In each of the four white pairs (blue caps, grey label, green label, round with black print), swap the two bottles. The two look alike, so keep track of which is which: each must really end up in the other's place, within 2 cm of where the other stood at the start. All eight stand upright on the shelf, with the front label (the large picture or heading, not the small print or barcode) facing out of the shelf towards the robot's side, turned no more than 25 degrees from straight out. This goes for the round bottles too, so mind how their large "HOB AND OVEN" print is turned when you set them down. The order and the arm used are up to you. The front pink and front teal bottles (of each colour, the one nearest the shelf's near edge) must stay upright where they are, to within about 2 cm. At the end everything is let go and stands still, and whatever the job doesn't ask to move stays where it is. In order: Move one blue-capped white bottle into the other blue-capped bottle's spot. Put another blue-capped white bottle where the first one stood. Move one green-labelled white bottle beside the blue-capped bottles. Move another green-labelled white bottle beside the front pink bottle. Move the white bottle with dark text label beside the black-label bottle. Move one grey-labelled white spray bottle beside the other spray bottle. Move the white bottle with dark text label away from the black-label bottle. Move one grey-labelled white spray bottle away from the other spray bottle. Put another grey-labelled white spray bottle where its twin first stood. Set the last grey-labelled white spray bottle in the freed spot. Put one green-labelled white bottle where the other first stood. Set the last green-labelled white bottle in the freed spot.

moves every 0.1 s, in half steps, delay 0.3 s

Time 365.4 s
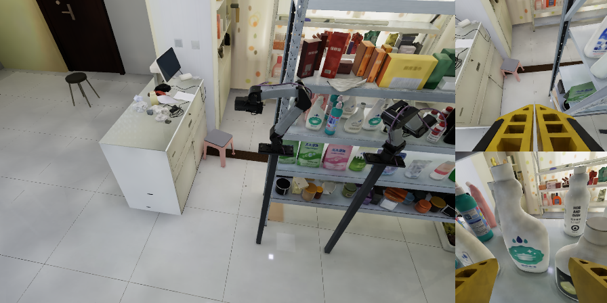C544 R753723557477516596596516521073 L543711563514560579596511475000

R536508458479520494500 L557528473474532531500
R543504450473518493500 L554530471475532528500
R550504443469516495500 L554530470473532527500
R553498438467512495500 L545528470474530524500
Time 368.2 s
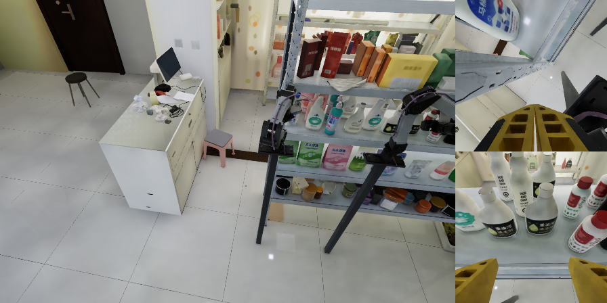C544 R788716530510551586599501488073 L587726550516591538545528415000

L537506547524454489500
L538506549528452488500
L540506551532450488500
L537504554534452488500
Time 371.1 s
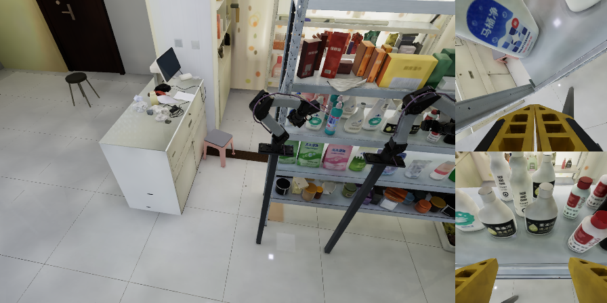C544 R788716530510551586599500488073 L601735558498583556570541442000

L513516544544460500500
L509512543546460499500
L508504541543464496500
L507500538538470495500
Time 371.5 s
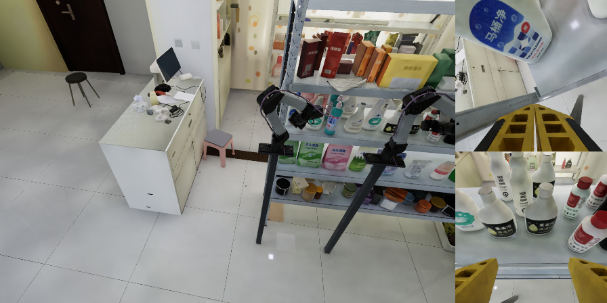C544 R788716530510551586599500488073 L603741563483573566574554460000

L510492535531476493500
L514488531527480492500
L511490530525482495500
L504494528524482497500
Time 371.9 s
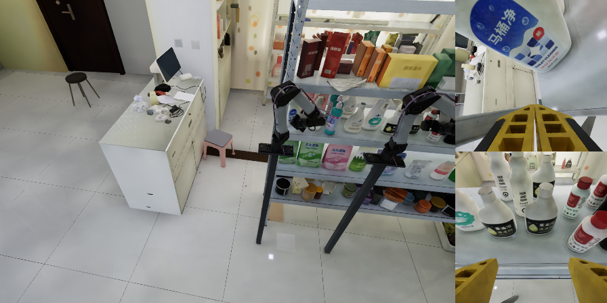C544 R788716530510551586599500488073 L603744568471560574577560481000

L497498526523482501500
L497498524523482501500
L499496523523484499500
L497496524523484499500
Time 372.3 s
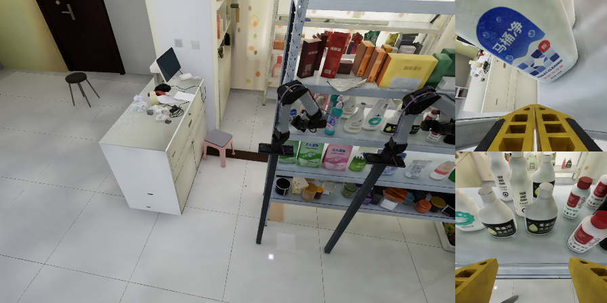C544 R788716530510551586599500488073 L604745571466553578579561493000

L497498524521486500500
L497500524521486502500
L499502525520488503500
L504504526518490505500
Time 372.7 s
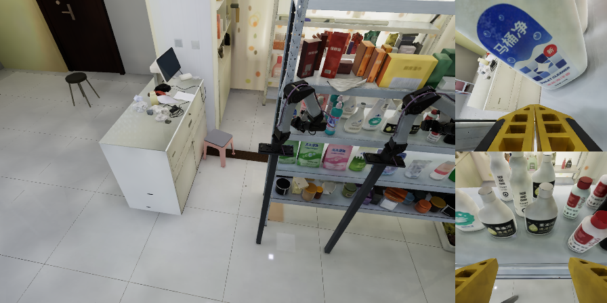C544 R788716530510551586599500488073 L604746574460545580579562505000

L494504529511494507500
L482506532505498509500
L477502528500500508500
L477498519498500509500
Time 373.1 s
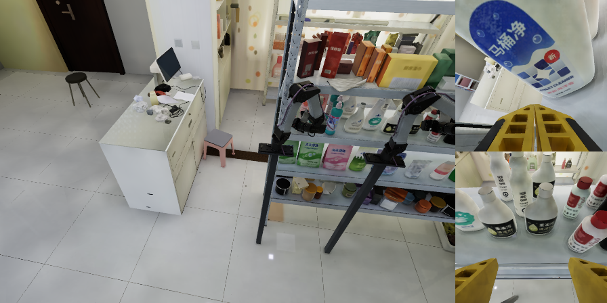C544 R788716530510551586599500488073 L604748577455539581577562513000

L491492517
L492490517
L488492516501502504500
L486492517
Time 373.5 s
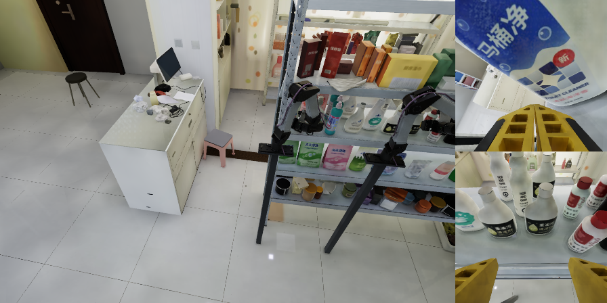C544 R788716530510551586599500488073 L601750580454538580577563514000

L489492518
L489492518
L491492511501500504500
L492492507
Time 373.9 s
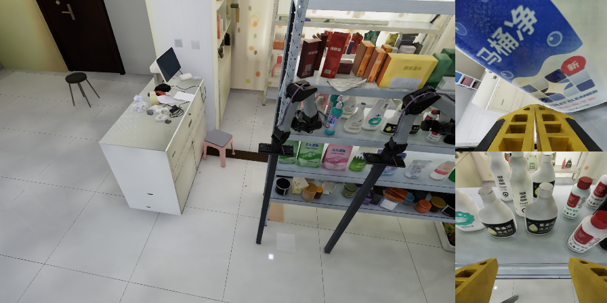C544 R788716530510551586599500488073 L599750582454538580577562514000

L502492506501498502500
L506492507501498498500
L513492509503500495500
L515492508
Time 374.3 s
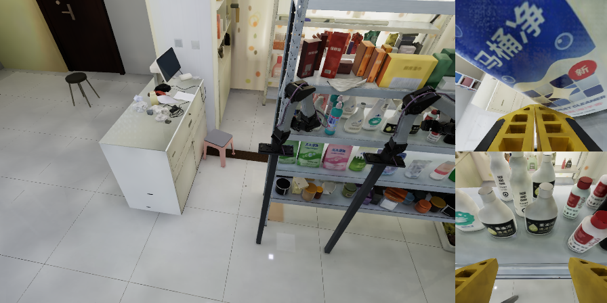C544 R788716530510551586599500488073 L598750583454538580577562514000

L513492509
L513492509
L511492509
L513492509
L513492509
L511492507
L505496503
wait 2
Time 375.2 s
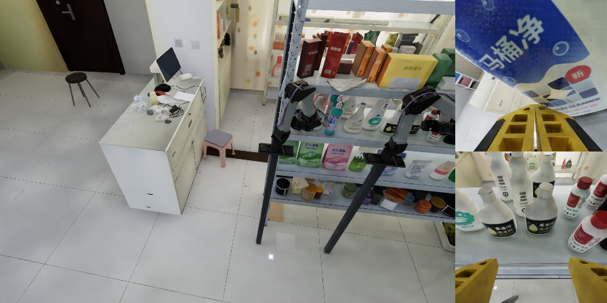C544 R788716530510551586599500488073 L600749584455538581578560515000

hold
L495500506506500505500
L495498510513500509500
L493498512518498511500
L489500512519498515500
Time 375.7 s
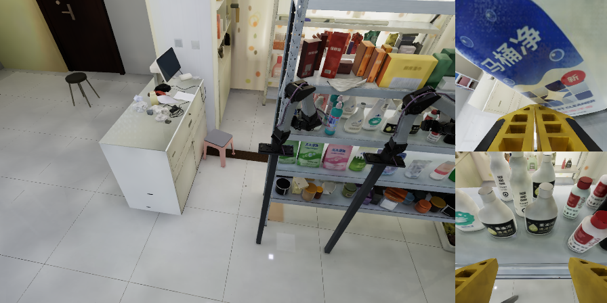C544 R788716530510551586599500488073 L600749584455538581578560515000

L486502510517498516500
L486502510517498514500
L485504506514498512500
L484506503510498512500
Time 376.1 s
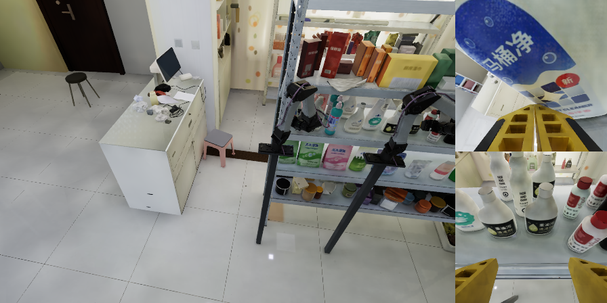C544 R788716530510551586599500488073 L600748586454530584576563519000

L483506499505498509500
L482508497500498508500
L487504498500498506500
L491502498501500504500
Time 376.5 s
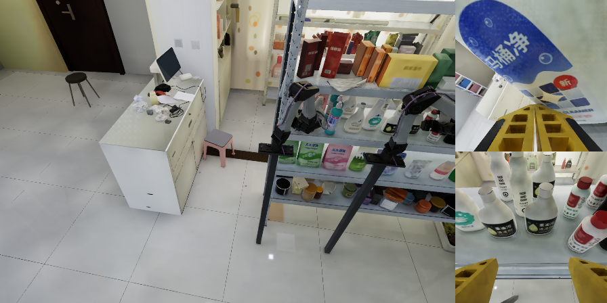C544 R788716530510551586599500488073 L600748587453524585574564523000

L491502498
L491502498
L491502497
L491502497
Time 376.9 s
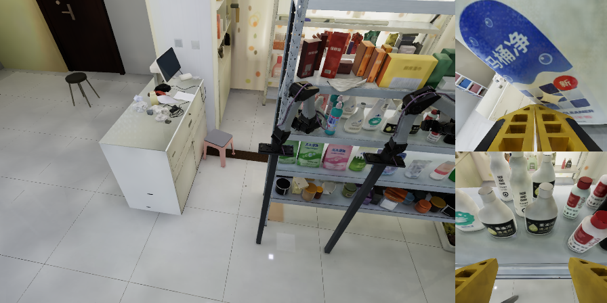C544 R788716530510551586599500488073 L600748587453524585574564523000

L491502497
L491502497
L491502497
L491502498
L493502498
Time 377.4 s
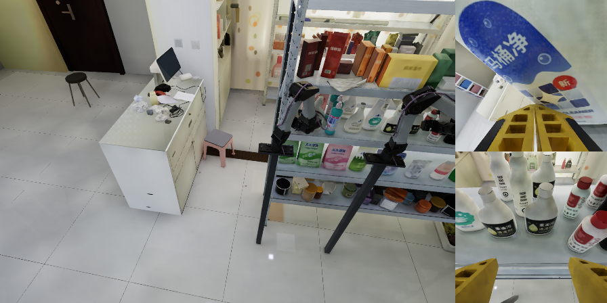C544 R788716530510551586599500488073 L600748587453523585574564523000

L496502499
hold
hold
L507498494501504496500
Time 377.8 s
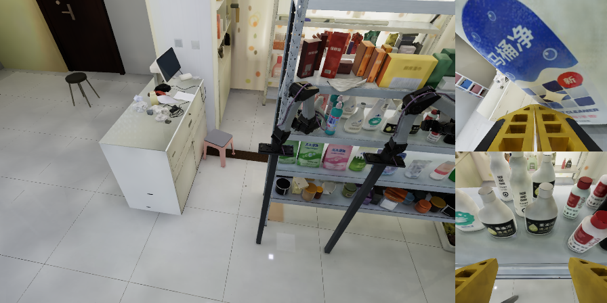C544 R788716530510551586599500488073 L599748587453522585573564524000

L513492488503508491500
L518490484505512488500
L522486483506512484500
L526484484505514482500
L526486484504514484500
L532484482505518482500
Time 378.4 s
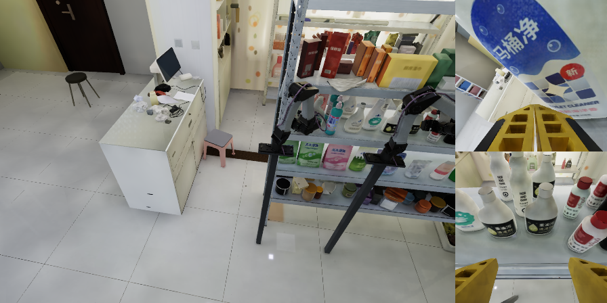C544 R788716530510551586599500488073 L600748585456522587575562522000

L538482480504520478500
L551476476504528472500
L563470473505534467500
L573464472504538463500
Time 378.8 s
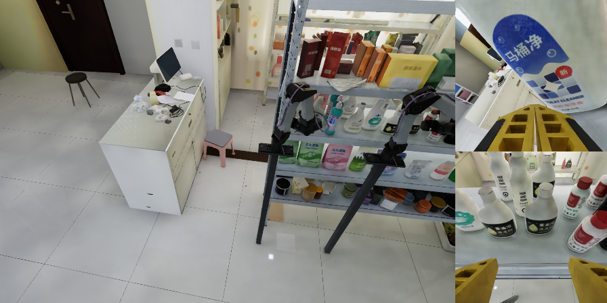C544 R788716530510551586599500488073 L603745582465522591581557518000

L581462472503540462500
L586456474501544460500
L587454476501546460500
L587448478501550460500
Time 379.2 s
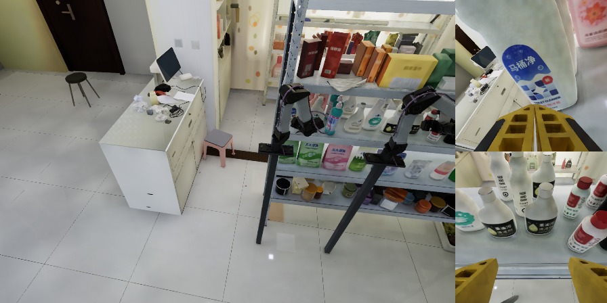C544 R788716530510551586599500488073 L610740578483521596590542506000

L592442479503552462500
L570456483502544472500
L549472490502536485500
L533482492502526491500
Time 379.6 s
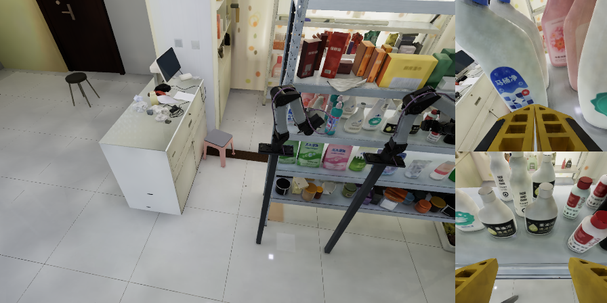C544 R788716530510551586599500488073 L619734575505520598596527489000

L529488493500520494500
L529486493500516492500
L527486494499514490500
L524488495499514490500
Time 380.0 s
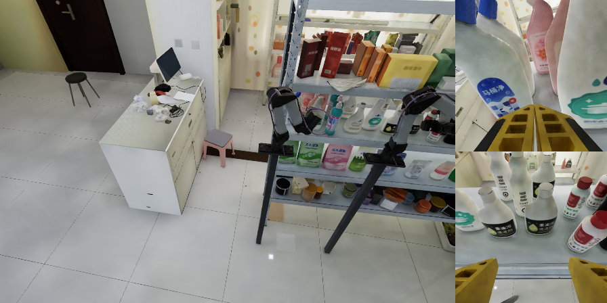C544 R788716530510551586599500488073 L622732574516519597595524480000

L524488495499514490500
L520490496500510492500
L513494496499506496500
L508498498
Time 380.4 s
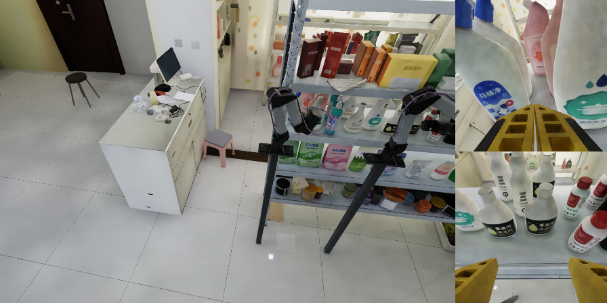C544 R788716530510551586599500488073 L624731574519519596595522477000

hold
hold
hold
hold
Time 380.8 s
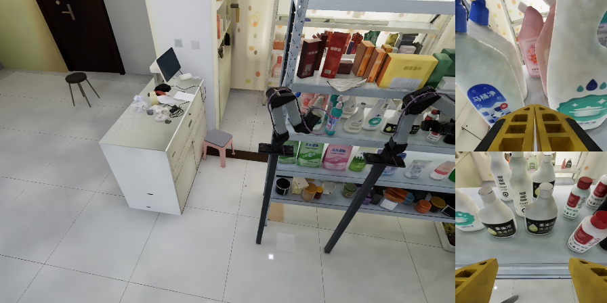C544 R788716530510551586599500488073 L625731573522519596594520474000

L500498500500500500540
L500498500500500500540
L501498502500500500540
L501500502500500500540
L500500500500500500539
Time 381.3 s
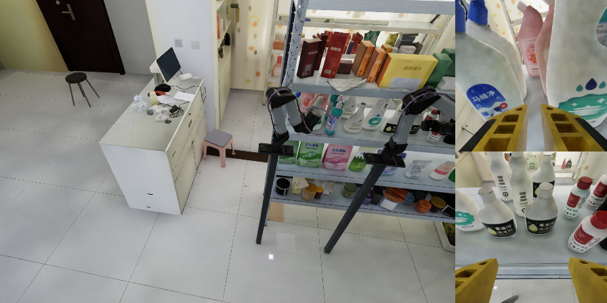C544 R788716530510551586599500488073 L625730573522519596594520474039

L502500499500500500520
hold
hold
hold
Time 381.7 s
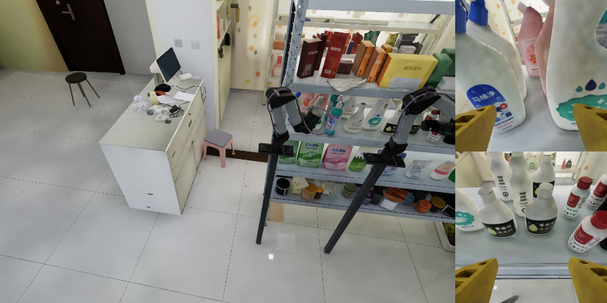C544 R788716530510551586599500488073 L625730573522519596594520474084

hold
L525482501502514493500
L552464501506530484500
L560458505508540479500
L556458506511546474500
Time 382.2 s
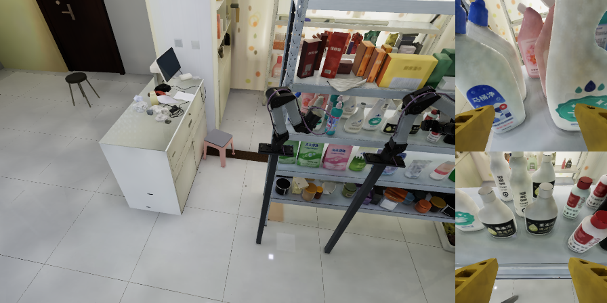C544 R788716530510551586599500488073 L626730573523519595594520473084

L545464505510542478500
L538468501511538482500
L535466500512534484500
L532470501512532486500
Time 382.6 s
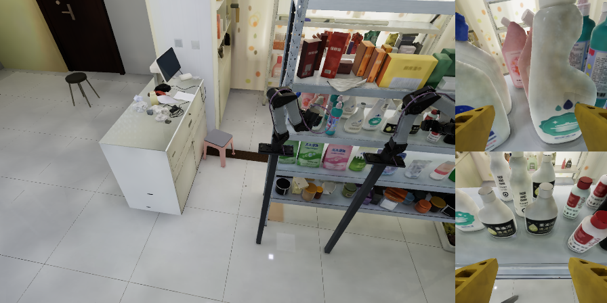C544 R788716530510551586599500488073 L633726575541514590590512458084

L528470504511528486500
L530466504512526486500
L531460505512526486500
L533456507514526485500
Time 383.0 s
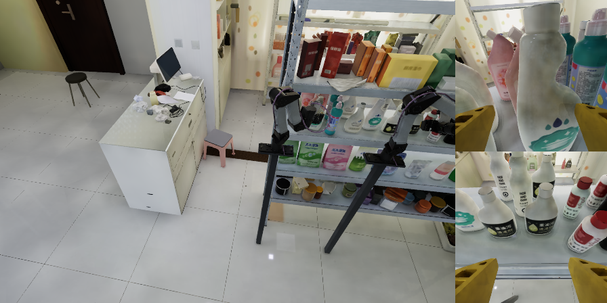C544 R788716530510551586599500488073 L638723577552508585584509447084

L532454509516524485500
L529458506515524487500
L526466505516524489500
L523464506516524489500
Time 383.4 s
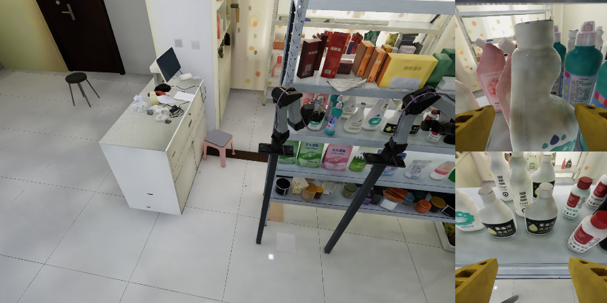C544 R788716530510551586599500488073 L642719580560503580579507440084

L520470503512518492500
L512478499510514493500
L506484498507510496500
L499492504505506496500
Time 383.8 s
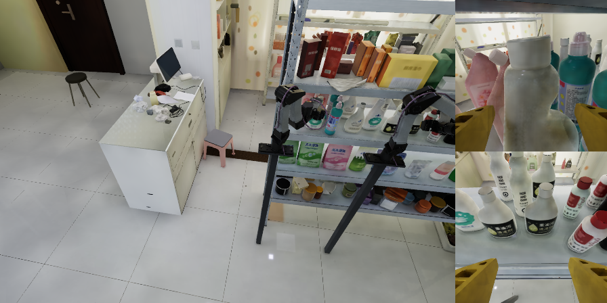C544 R788716530510551586599500488073 L645718582567500574574508433084

L494498508504504499500
L495500506
L499496502
L499490498505504496500
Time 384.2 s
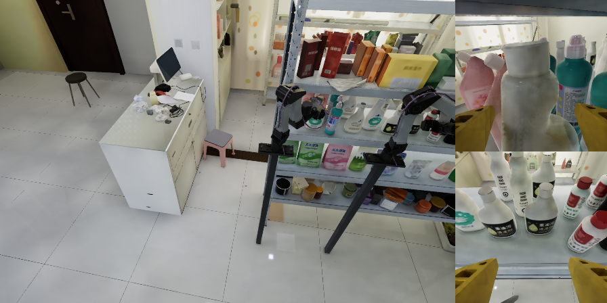C544 R788716530510551586599500488073 L645718583569499572572508431084

L499486498505502496500
L498486499505502496500
L498486499505502496500
L498486499505500494500
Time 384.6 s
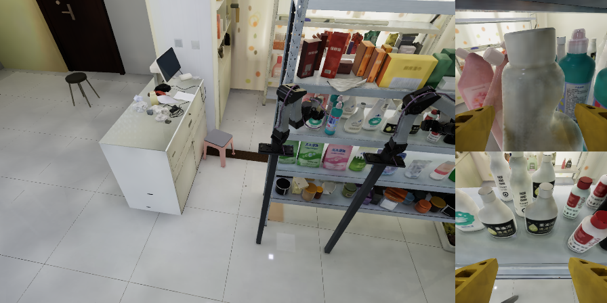C544 R788716530510551586599500488073 L645719583570500572571508431084

L498488499
L498492499
hold
L499504498
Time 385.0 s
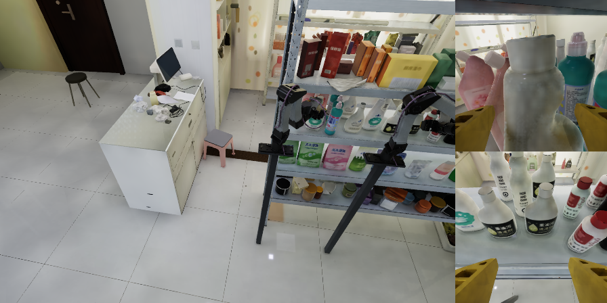C544 R788716530510551586599500488073 L645718583570498571571508430084

L499504498
L498506499
L499506498
L499506498
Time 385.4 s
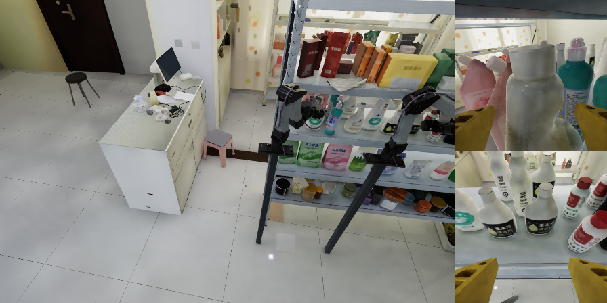C544 R788716530510551586599500488073 L645717583570496571571508431085

L499504498
L498504501
L498504501
hold
L502502499501502502460
L502502499501502502460
L502502499501500502462
L500502500501500502479
L500504500499500502480
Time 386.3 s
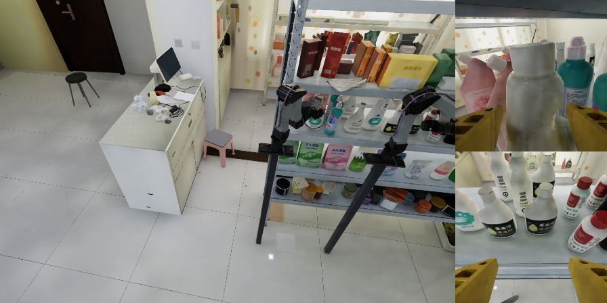C544 R788716530510551586599500488073 L645717583570497571571508430051

L499506502499498504481
L499506502499498504481
L499506502
L499506502
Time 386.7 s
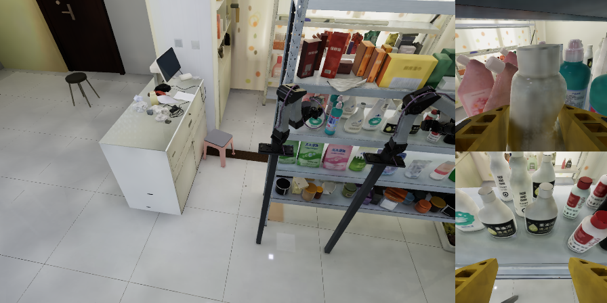C544 R788716530510551586599500488073 L645717582571496570571507430048

L499506502
L499506502
L499506502
L499500504
L502494506498498507490
L499486504499498504490
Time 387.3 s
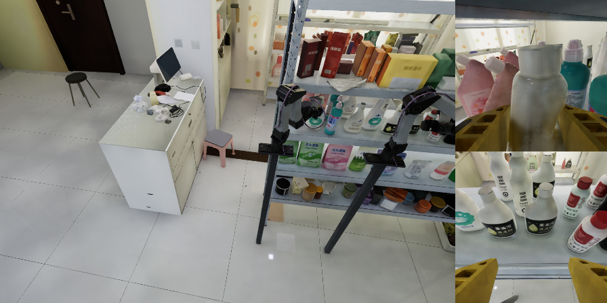C544 R788716530510551586599500488073 L645717582571496570571507429047

L499478502502498501490
L499478502
L501480504505500494490
L501480504505500494490
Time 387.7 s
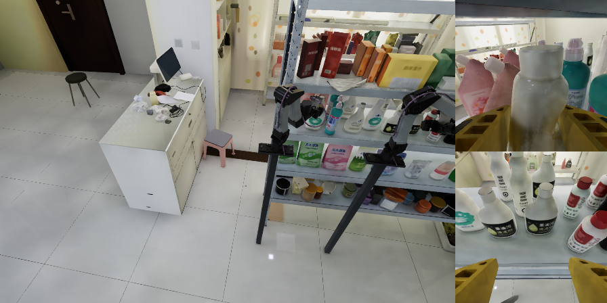C544 R788716530510551586599500488073 L645716582571499571570509429047

L501480504504500493490
L501478504504500493490
L501478504504500493490
L501480504504500493490
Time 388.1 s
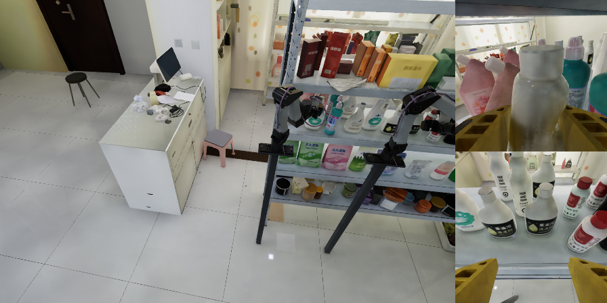C544 R788716530510551586599500488073 L645716582571500571571509430046

L501480504504500493490
L501480504505500494490
L501480504505500494490
L502482501505500494490
L502482499504500493490
L501482498504502493490
L501482498502502493490
L502482499502500493490
L502484499502500493490
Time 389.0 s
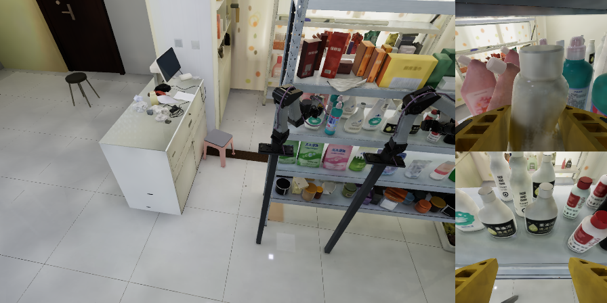C544 R788716530510551586599500488073 L645716583570500571571510430046

L502484499502500493490
L502484499502500493490
L502484499502500493490
L502484499502500493490
L502484499502500493490
L502484499502500493490
L502484499503502495490
L502486499503502495490
L501486498503502495490
L503488497
L501488498
L501488498
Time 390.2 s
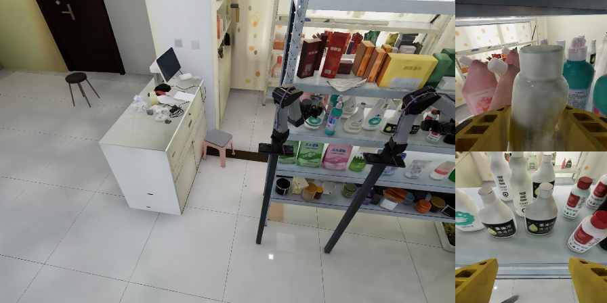C544 R788716530510551586599500488073 L645716583570500572571510431046

L499490498
L499490498
L499490498
L499492498
L501496498
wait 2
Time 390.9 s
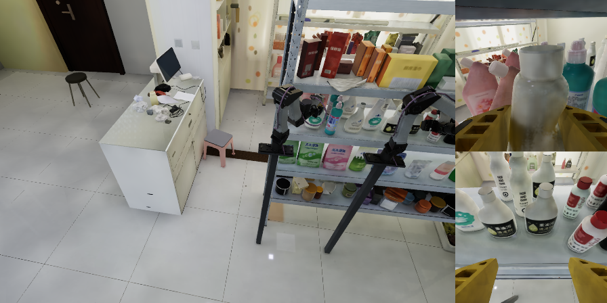C544 R788716530510551586599500488073 L644714583570498572571509431046

L501504502
L501504502
L491516492500494506490
L484526482500490513490
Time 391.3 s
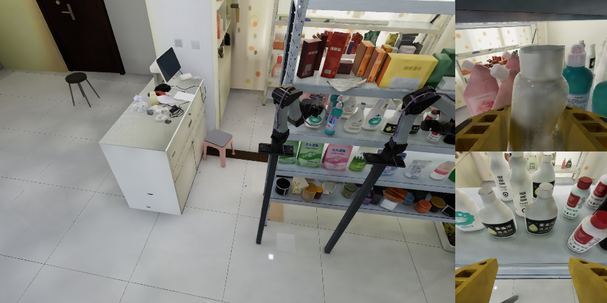C544 R788716530510551586599500488073 L644714583570497572572509431046

L482524476501488516490
L478524475503488518490
L475528480502484520490
L474538483501484523490
L473548479498482530490
L472550475499482532490
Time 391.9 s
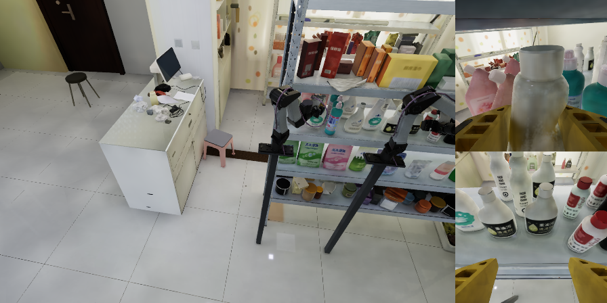C544 R788716530510551586599500488073 L644711579568494573573511433046

L473550473500482535490
L473550471500482535490
L474552470501482537490
L478554467501482539490
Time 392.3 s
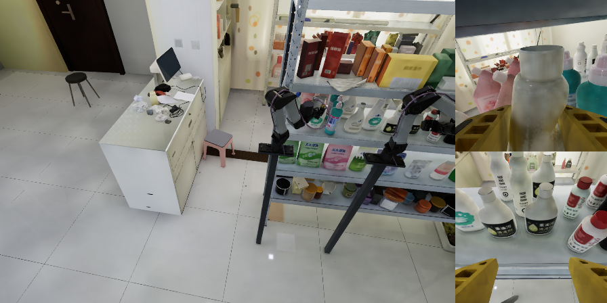C544 R788716530510551586599500488073 L643710574565495576575516436046

L484546467500482535490
L491538469500484534490
L491536469496484530490
L493534469493484527490
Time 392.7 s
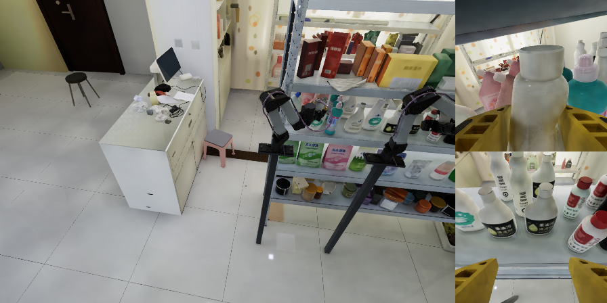C544 R788716530510551586599500488073 L643709566563496578576521439046

L505536459490486524490
L513540452490486522490
L526542448486490517490
L537544447485492513490
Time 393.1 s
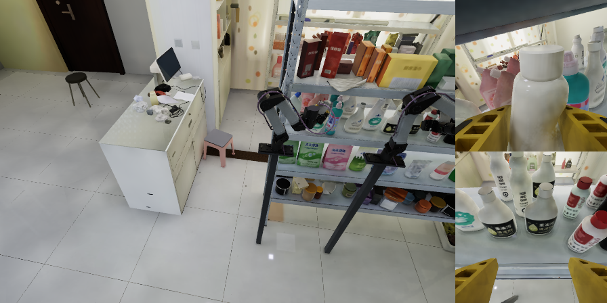C544 R788716530510551586599500488073 L644709559561500579577522440046

L525542465489490514490
L534538473491492511490
L545534476490492509490
L555534473492494509490
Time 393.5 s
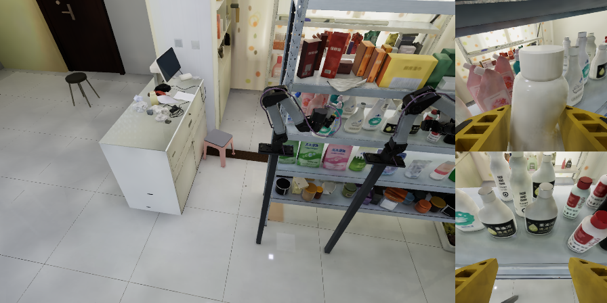C544 R788716530510551586599500488073 L652709548563504577576513437046

L565530472495498510490
L568530478497500509490
L573526485498498509490
L556526492501498510490
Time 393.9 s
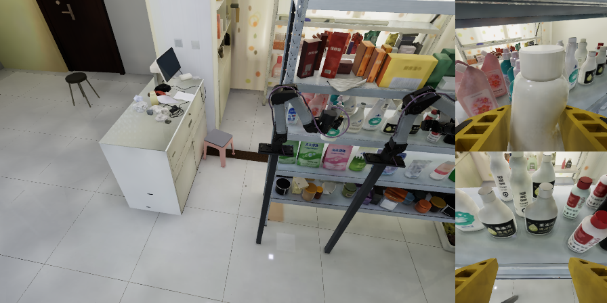C544 R788716530510551586599500488073 L661708543564505577577505436046

L560526497503500512490
L565526502504500513490
L580528503507500517490
L560528505508498519490
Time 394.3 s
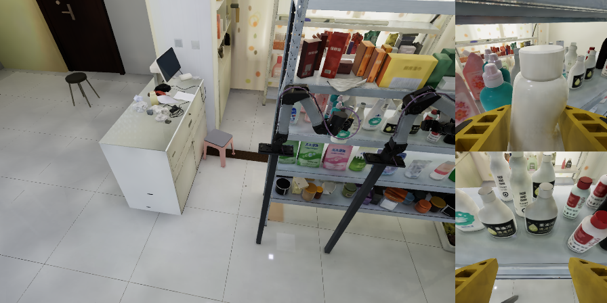C544 R788716530510551586599500488073 L673707540564504576576500435046

L561528507508500519490
L565530510507500517490
L581528513509498516490
L562532511507500517490
